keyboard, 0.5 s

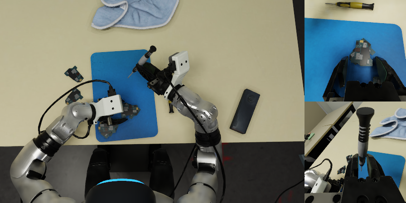R 34 688 226, -69 28 67, 70 48 53, 14. L -18 834 123, 74 65 15, 20 0 -98, 53. Camera 855, 9 98 18, 100 -9 0

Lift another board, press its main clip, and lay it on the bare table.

R> x14 L> f2 x7
